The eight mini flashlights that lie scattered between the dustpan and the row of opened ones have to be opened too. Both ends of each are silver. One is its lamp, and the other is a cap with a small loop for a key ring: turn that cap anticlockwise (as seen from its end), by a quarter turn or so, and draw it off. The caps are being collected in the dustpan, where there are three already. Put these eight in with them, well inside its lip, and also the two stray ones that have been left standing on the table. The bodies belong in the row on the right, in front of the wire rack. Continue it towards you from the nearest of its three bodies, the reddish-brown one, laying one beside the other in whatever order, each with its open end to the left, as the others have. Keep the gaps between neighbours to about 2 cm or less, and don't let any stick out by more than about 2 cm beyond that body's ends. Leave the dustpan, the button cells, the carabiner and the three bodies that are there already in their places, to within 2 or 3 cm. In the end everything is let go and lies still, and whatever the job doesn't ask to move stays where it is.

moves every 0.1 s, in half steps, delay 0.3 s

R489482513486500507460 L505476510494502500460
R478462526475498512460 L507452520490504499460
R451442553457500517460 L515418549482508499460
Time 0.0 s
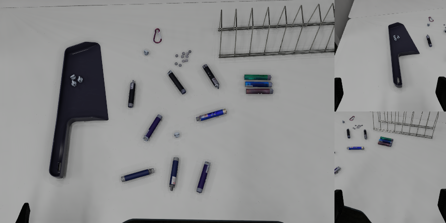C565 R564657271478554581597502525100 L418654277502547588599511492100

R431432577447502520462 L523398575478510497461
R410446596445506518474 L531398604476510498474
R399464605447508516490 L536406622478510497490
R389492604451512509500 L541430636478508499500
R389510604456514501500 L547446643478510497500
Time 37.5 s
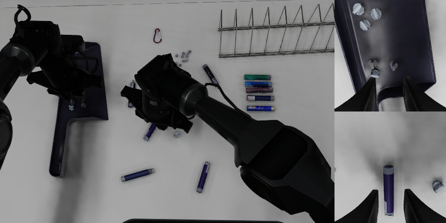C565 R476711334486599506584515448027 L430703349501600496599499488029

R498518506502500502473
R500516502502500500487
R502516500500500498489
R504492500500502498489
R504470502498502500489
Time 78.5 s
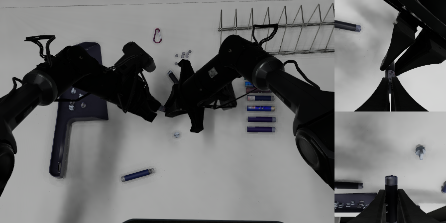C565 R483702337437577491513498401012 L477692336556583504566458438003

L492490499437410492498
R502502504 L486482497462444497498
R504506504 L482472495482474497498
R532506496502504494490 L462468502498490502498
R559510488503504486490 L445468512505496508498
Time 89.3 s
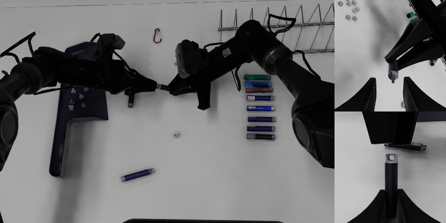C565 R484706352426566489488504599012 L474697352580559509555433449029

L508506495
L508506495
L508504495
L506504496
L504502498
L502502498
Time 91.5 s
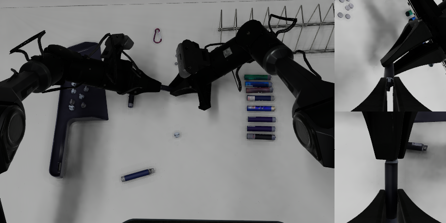C565 R485706352425565488488504599012 L478698351579561506555433451007

L496498502
L498498504
L498498504
L498498504
L498498504
L496498504
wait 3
L500502502
L504504502
L506506502
L510508501
L510508501
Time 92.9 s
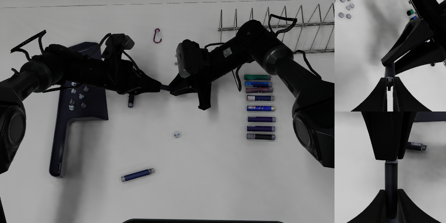C565 R485706352425565488488504599012 L477699351579561507556434450007

L510506499
L508506499498500500493
L508506497498500498493
L506506498
L506506498
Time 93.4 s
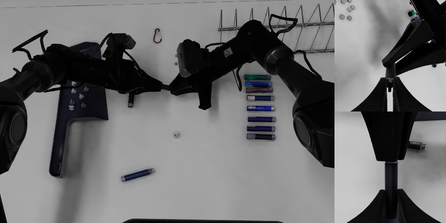C565 R485706353425566489489504599012 L478699352578562507557434450003

L506506498
L504502496476482496498
L500500496455466493498
L498500496423442491498
L498498496401424488498
L498498496387412485498
L496498496383408486498
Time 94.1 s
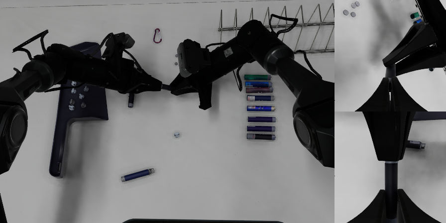C565 R485706353425566489488504599012 L478699352578562507561427469003

L496498498385408486498
L494496498385408486498
L492494499401420488498
L490492499417432489498
R502500502 L484486497449458493498
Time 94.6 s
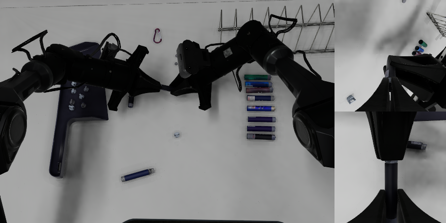C565 R485706352425566488488504599012 L478698352578562507544436563002

R506504504 L478480495476480496498
R531502490501502492490 L458476503498492502498
R558504474503504486490 L440474508511498509498
R601504449506506470490 L415484526532508528498
R630502437511508457490 L402498534549520543498
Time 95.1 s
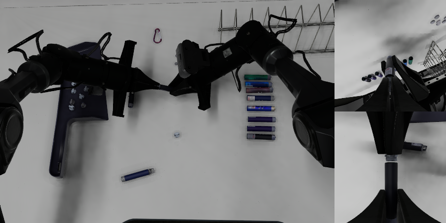C565 R485706352425566488488505599012 L475696352578562508520463591002

R647502426512508445490 L397510543558536558498
R653504422512508441490 L399510549560544564498
R655508420508512439490 L403510550555552569498
R657512418506514439490 L407510548549556569498
R640516429503516448490 L407514548539560572498
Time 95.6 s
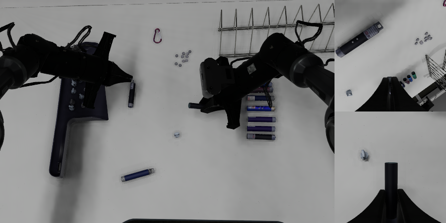C565 R508705336446584493493504600012 L458696358561577518545447572002

R624520438501516458490 L407520546531564572498
R590526460502514472490 L403528548521566573498
R563530476503510482490 L401532545511568571498
R536532494503506490490 L410536538502562562498
R520534501504502496490 L418536533496554554498
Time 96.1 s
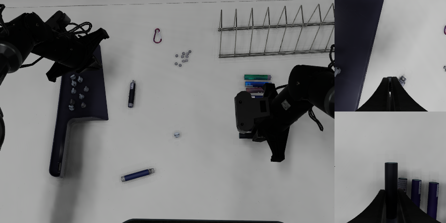C565 R533707320476597496503505600012 L439698369528593524589465530002

R512534503 L439538524494536536498
R510538501 L457538515494522524498
R508538501 L476538504495510512498
R508538501 L486538499496506506498
R508530499 L492534499
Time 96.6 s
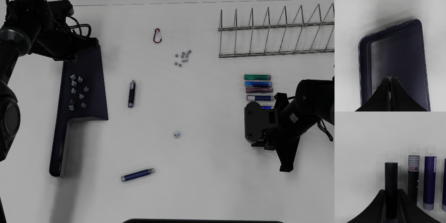C565 R537712319479598498506503600012 L425704376504598518600497497002

R508522499 L494534500
R508516499500500498514 L496532498
R508512499500500498508 L496528498
R508496499500500498505 L496522498
R508484497 L496518498
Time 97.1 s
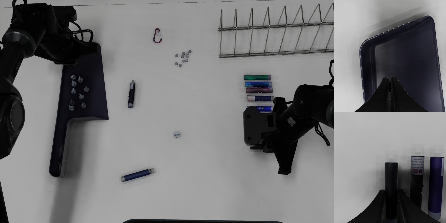C565 R537716319478598498506503600014 L425710376502599517600499495002

R490466495500494496500 L496514498500502500514
R471450492502490496500 L494510496500502500511
R423450483502480494508 L496500496500502500507
R384454474501472492508 L494488498
R358464467503472490500 L496474498
